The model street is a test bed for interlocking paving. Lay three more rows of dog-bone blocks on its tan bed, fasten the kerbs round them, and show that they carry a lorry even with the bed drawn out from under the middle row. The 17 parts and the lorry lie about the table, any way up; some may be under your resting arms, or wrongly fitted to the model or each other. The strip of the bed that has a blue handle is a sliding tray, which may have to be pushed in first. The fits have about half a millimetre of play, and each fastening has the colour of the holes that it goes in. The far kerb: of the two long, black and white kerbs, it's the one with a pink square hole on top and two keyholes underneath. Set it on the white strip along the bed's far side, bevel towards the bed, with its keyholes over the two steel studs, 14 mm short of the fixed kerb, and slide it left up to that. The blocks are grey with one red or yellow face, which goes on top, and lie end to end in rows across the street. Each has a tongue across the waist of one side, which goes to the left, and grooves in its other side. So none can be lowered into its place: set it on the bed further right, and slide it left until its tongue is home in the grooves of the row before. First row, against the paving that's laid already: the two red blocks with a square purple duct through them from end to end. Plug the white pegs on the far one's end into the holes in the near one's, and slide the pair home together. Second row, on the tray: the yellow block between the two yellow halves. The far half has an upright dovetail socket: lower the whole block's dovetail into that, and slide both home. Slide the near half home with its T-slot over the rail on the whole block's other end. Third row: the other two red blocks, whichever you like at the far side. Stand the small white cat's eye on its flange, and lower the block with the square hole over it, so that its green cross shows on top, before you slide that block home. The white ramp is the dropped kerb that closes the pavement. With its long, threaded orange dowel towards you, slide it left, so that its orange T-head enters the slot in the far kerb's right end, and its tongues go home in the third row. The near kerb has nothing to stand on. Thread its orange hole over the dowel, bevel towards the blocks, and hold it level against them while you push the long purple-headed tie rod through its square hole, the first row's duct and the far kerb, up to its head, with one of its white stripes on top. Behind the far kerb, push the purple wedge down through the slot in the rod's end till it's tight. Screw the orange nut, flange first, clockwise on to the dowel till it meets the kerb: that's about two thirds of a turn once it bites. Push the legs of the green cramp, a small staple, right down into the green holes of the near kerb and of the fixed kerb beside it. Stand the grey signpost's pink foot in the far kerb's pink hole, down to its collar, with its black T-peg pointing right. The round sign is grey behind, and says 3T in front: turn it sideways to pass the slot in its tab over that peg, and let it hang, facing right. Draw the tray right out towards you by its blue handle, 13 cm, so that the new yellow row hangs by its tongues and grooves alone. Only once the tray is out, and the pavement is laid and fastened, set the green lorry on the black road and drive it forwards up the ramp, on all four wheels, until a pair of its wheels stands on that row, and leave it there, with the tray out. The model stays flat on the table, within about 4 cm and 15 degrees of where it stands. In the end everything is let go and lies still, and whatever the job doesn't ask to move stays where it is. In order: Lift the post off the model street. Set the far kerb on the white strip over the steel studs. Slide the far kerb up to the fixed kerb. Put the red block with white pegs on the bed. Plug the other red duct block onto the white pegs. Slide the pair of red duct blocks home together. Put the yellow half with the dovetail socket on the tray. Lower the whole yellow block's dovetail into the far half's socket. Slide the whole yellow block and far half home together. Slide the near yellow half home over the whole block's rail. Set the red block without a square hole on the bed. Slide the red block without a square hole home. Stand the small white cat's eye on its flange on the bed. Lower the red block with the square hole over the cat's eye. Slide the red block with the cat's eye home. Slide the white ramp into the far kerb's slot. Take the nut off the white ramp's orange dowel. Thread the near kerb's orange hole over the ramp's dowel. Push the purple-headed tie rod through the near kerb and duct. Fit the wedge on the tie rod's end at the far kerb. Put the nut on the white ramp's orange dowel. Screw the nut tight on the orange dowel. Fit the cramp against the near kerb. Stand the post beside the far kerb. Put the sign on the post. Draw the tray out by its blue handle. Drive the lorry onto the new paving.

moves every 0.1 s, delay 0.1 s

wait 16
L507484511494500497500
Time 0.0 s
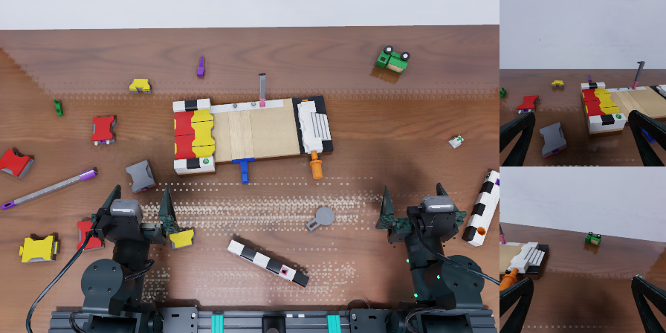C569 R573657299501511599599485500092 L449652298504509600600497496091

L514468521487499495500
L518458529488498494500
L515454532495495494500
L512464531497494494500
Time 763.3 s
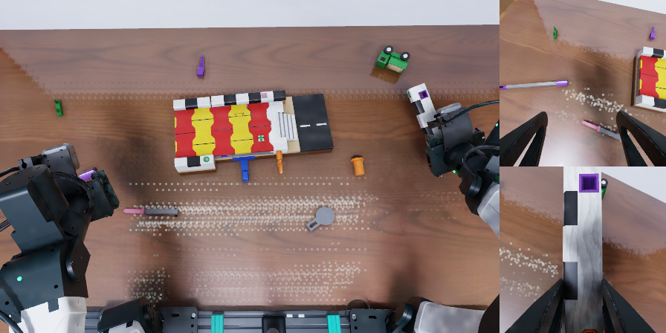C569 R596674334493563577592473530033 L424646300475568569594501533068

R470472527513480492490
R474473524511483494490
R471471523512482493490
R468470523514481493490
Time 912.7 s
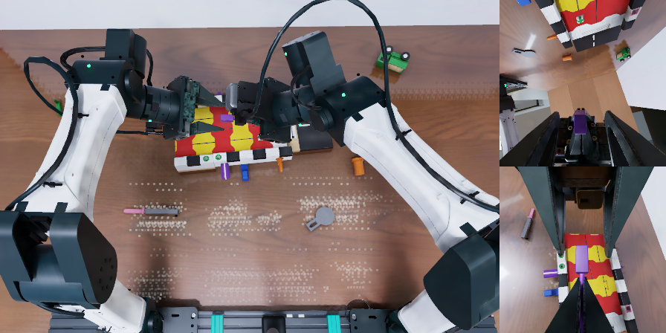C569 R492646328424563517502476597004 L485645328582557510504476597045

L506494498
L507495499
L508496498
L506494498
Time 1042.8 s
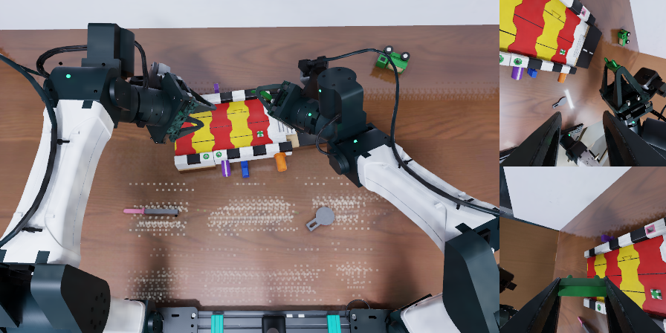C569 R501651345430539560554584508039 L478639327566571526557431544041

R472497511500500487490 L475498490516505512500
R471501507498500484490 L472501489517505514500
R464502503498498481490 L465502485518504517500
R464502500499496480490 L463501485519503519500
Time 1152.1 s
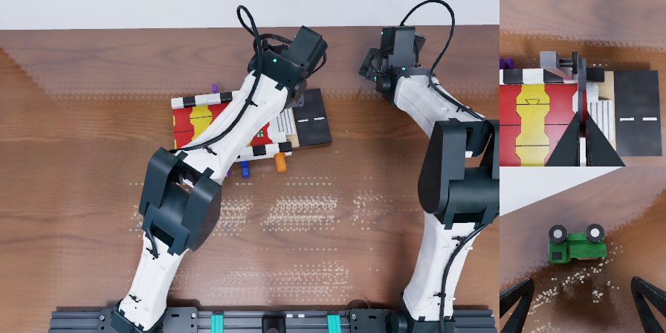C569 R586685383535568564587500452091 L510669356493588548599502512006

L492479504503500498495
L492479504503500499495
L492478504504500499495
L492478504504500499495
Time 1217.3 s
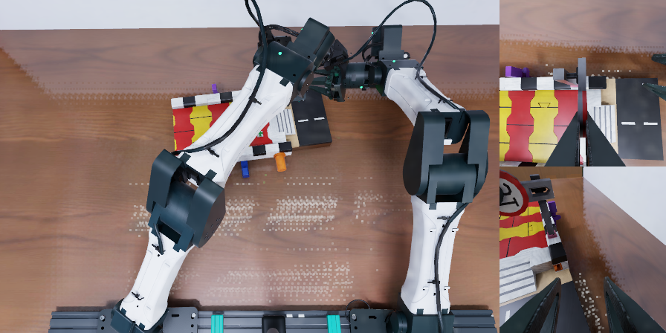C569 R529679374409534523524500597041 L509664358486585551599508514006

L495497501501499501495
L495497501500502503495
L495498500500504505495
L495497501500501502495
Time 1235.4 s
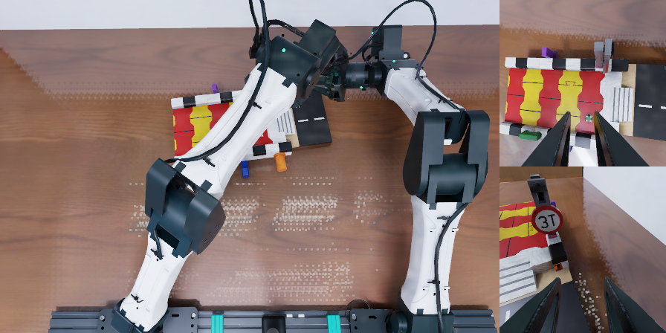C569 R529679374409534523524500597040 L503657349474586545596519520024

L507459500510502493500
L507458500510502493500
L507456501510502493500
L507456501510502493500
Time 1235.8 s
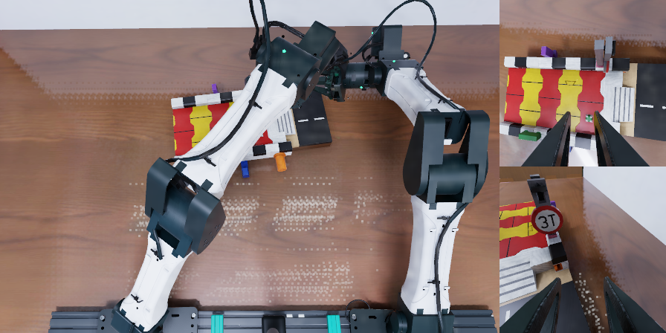C569 R529679374409534523524500597040 L503658349474586544596519520024

L507456501510502493500
L500500500500500500500
hold
L501498500
L505490501503501498500
L507482501505501497500
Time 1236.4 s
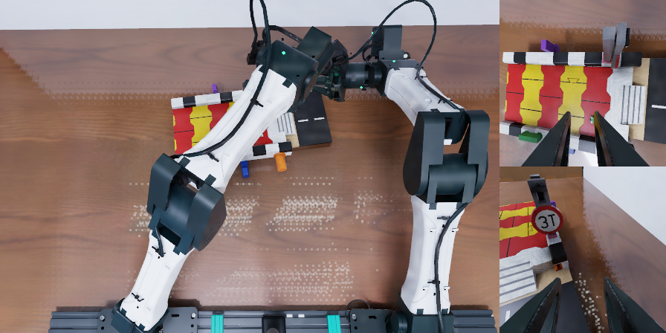C569 R529679374409534523524500597040 L501663348471587540595523520024

L508480502505501496500
L508480502505501496500
L508480503506501496500
L509479503506501496500
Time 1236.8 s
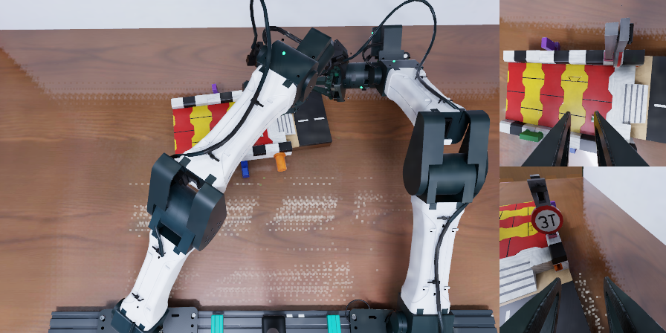C569 R529679374409534523524500597040 L501663348470587539595524520024

L509479503506501496500
L511482489508503493512
L513486475509505489512
L514480466509505488506
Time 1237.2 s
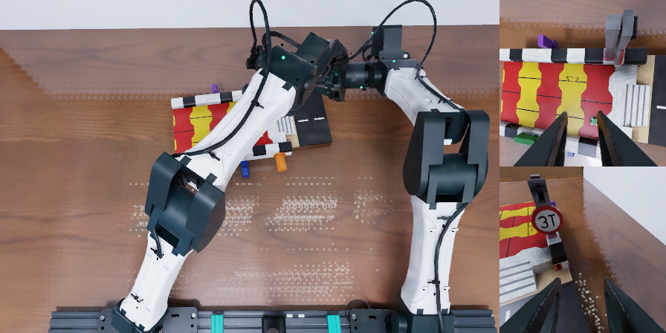C569 R529679374409534523524500597040 L500668346470587539595524520032

L517467463512506485500
L518467463513506484500
L514473463511506485500
L511480465510506486500
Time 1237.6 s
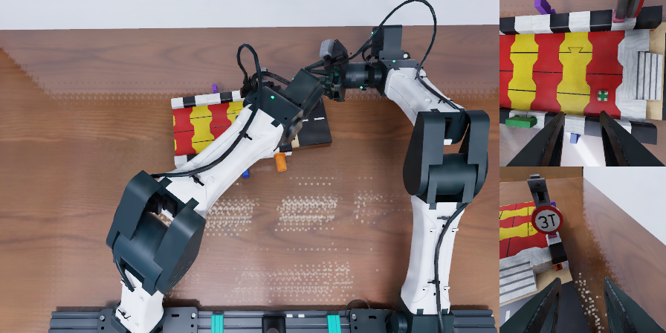C569 R529679374409534523524500597040 L499671334477587543597517518035

L510483467509506486500
L510483469508506487500
L513478481508505488500
L514477486508505488500
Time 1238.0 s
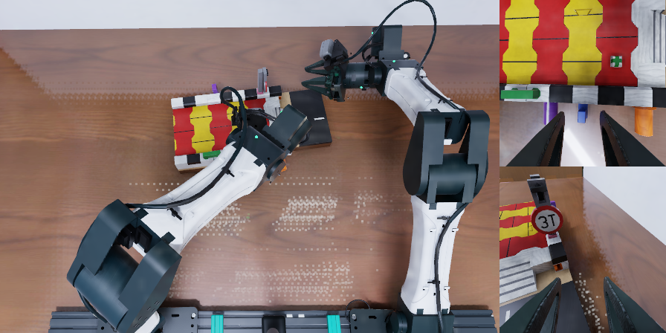C569 R529679374409534523524500597040 L495676323483587546598511516035

L515477488509504488500
L514478487508505489500
L516476490508505489500
L516475493508504490500
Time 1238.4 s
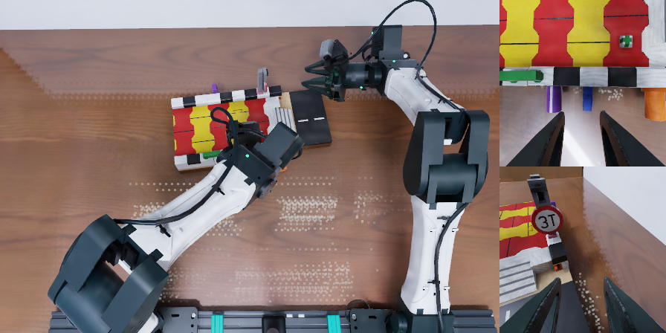C569 R529679374409534523524500597040 L493679317486587547599508515035

L517475494508504490500
L518475495508504490500
L517475496508504490500
L517474497508504489500
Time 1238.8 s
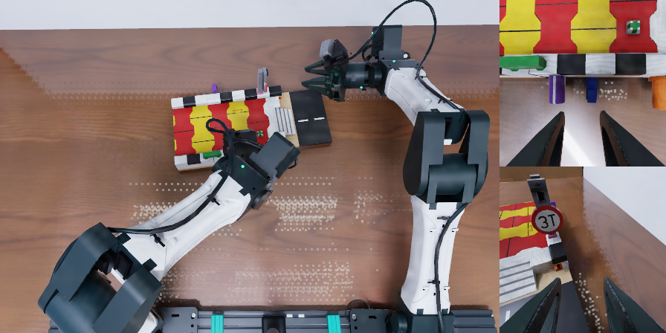C569 R529679374409534523524500597040 L492680314487587547599507515035

L518474498508504490500
L519472500508504490500
L520472502508504491500
L520471503508504491500
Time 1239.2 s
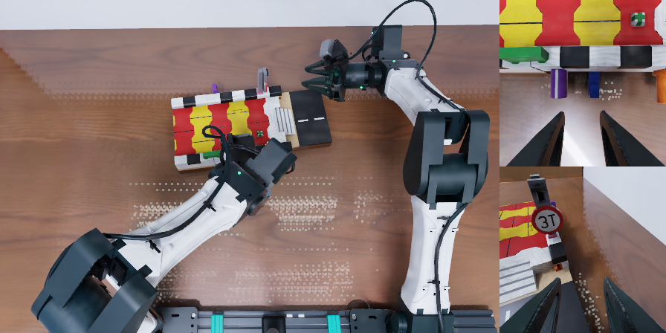C569 R529679374409534523524500597040 L492681313488587547599506515035

L520471503508504491500
L520471504508504491500
L520471504508504491500
L520471504508504491500
L520471504508504491500
L520471504508504491500
L516475503506503492500
L511483503504502495500
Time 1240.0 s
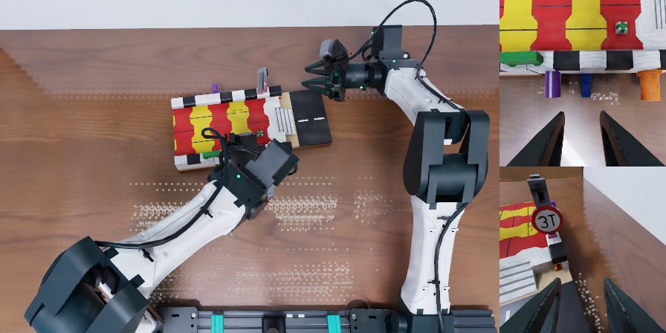C569 R529679374409534523524500597040 L494677313493586551599501513035

L508489503502501497500
L507491503502501497500
L506491504502501497500
L506491504502501498500
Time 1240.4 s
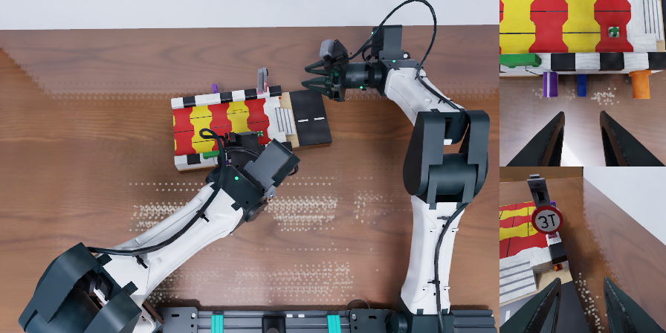C569 R529679374409534523524500597040 L495676313495585552599499512035

L506491504502501498500
L506491504502501498500
L506491504502501498500
L506491504502501498500
L506491504502501498500
L506491504502501498500
L504493503
L502496501
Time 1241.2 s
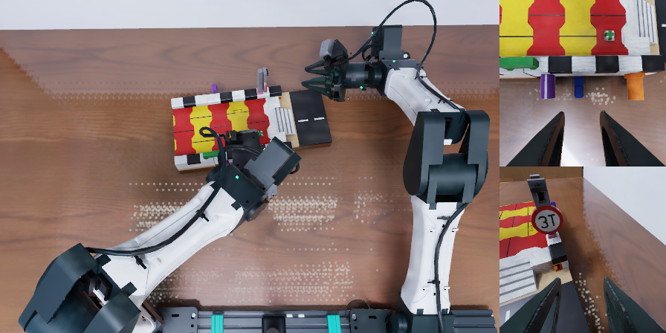C569 R529679374409534523524500597040 L496675313496585553599497512035

L501498501
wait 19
L498502499499500501500
L496505499498499501500
L494507498497499502500
L493509497497499502500
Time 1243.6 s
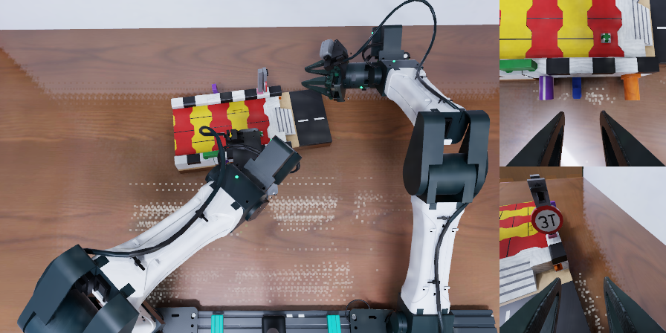C569 R529679374409534523524500597040 L497674314497585553599497511035

L492511496496498503500
L492511496496498503500
L492510496496498503500
L493510497497498503500
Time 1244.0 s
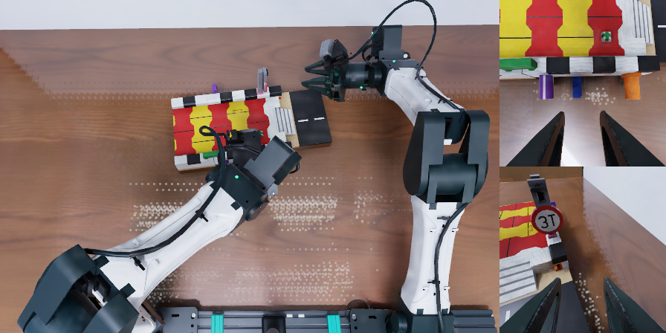C569 R529679374409534523524500597040 L497674313497585553599497511035

L493510497497498503500
L493510498497498503500
L493510498497498503500
L493510498497498503500
L493510498497498503500
L493510498497498503500
L494509498497498502500
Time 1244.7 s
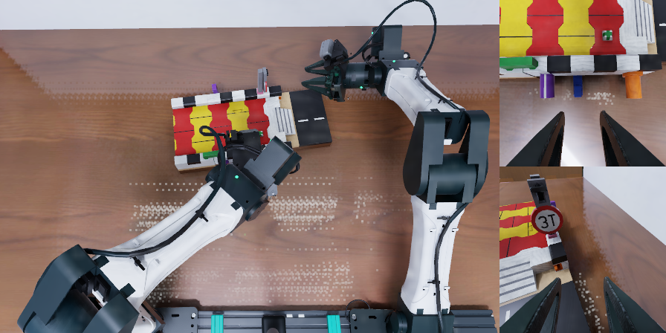C569 R529679374409534523524500597040 L496674313496585552599498511035

L494508499498499502500
L496506499
L496505499
L497505499
L496505499
L497505499
L497505499
L497505499
L496505499
L497505499
L497505499
L497509498
L498513498
L498515498
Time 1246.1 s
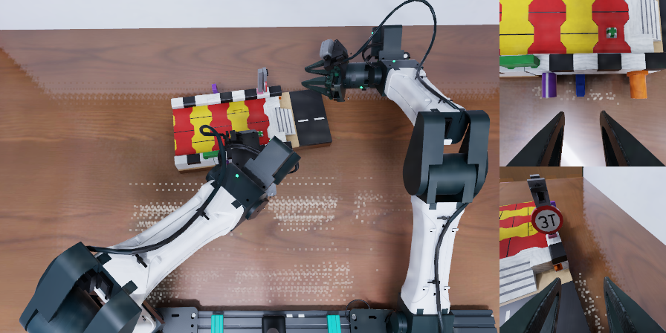C569 R529679374409534523524500597040 L496675313495586551599498511035

L496518496
L496518495
L496518495
L496516495
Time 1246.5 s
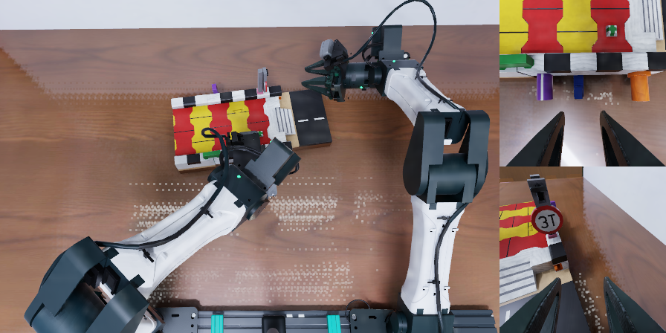C569 R529679374409534523524500597040 L496678314496586552599498511035

L496513494
L496511495
L497509495
L497509495
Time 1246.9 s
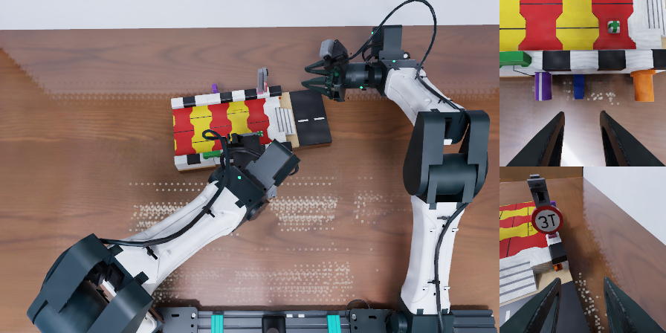C569 R529679374409534523524500597040 L496679313495586551599498511035

L496509495
L496509495
L496509495
L496509495
L497509495
L498507496
L499504498
L499503498
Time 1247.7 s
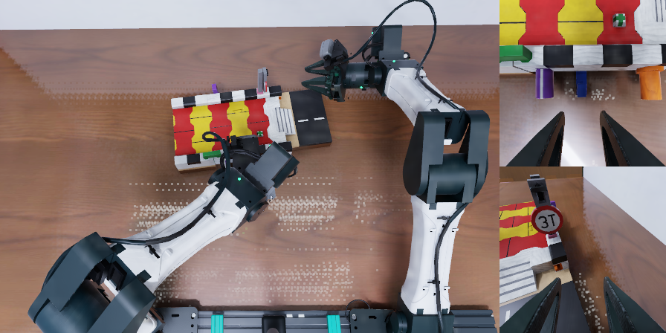C569 R529679374409534523524500597040 L495681313494586550599500512035

L499503498
L500502498
L500502499
L500502499
L500502499
L500502499
L500502499
L500502498
L499501498
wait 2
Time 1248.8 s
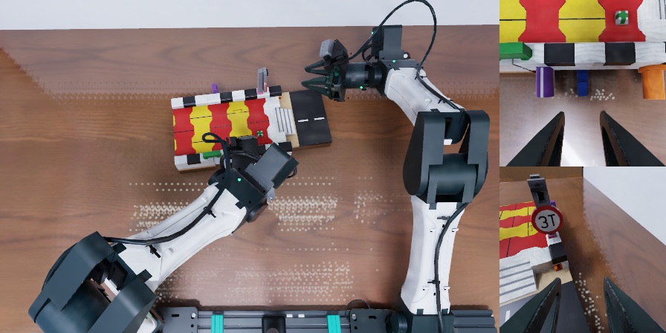C569 R529679374409534523524500597040 L495682312494586550599500512035

hold
L499508505
L498515510
L497514508
L494515507
L496513509
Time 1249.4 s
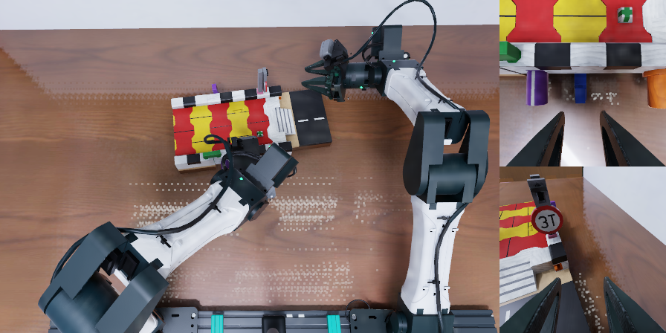C569 R529679374409534523524500597040 L495685315494586551599499513035

L497514509
L496514506
L497511505
L498510505
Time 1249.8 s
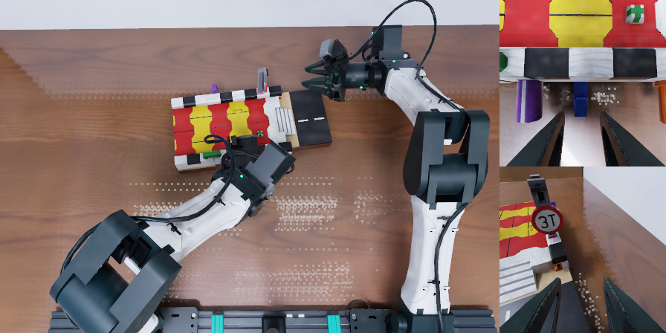C569 R529679374409534523524500597040 L495689317494586551599499513035

L498507504
L498508504
L498508504
L498509505
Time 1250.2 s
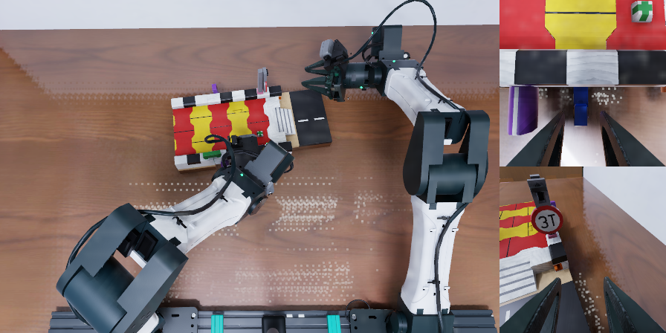C569 R529679374409534523524500597040 L495692319494586551599499513035

L498507503
L498504502
L499502501
L499501501
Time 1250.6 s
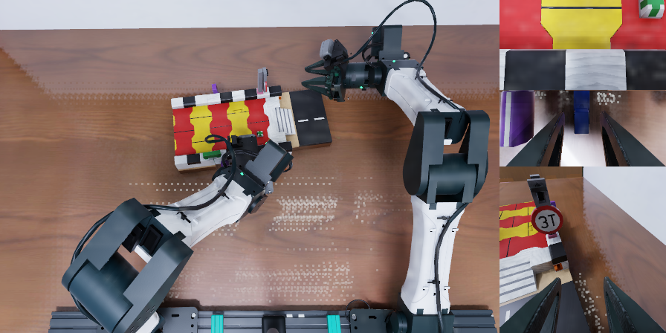C569 R529679374409534523524500597040 L495693319493586551599500513035

L499501501
L499501501
L499501501
L499501501
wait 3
